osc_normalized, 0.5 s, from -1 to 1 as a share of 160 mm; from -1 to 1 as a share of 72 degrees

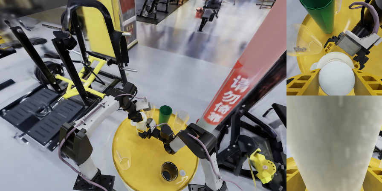R 326 81 101, 45 89 -7, 89 -45 -1, 71. L 325 86 225, 13 -53 -84, -98 -22 -1, 43. Camera -84 46 844, 68 5 -73, 8 -100 1

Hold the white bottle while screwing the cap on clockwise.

[0.036, 0.049, 0.159, 0.051, -0.043, -0.014, -0.27, 0.059, 0.046, 0.074, 0.018, -0.002, 0.141, 0.31]
